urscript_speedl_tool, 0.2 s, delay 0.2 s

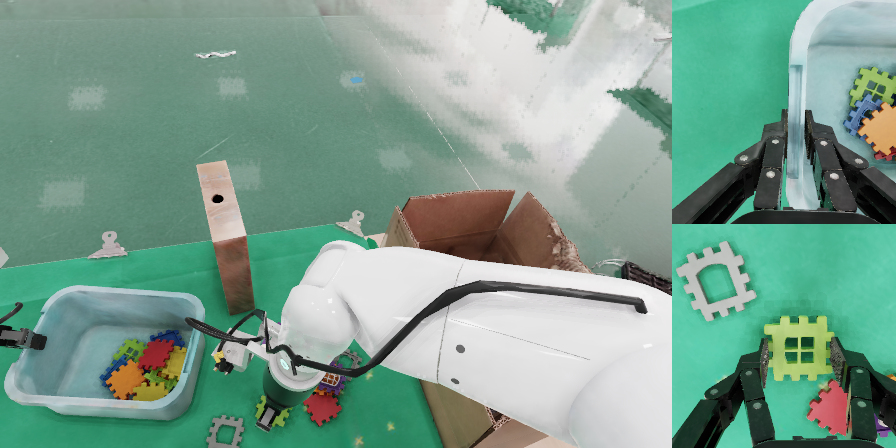R -33 715 195, -15 99 5, 41 2 91, 50. L -408 637 255, 7 95 31, 100 -7 -3, 13. Camera 745, 8 77 64, 100 -10 0

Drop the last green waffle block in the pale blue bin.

speedl(in_tool([0.057, -0.009, -0.117, 0.00, 0.00, 0.00]), a=5) # right
rq_move(150) # right
speedl(in_tool([0.000, 0.000, 0.000, 0.00, 0.00, 0.00]), a=5) # left
rq_move(247) # left
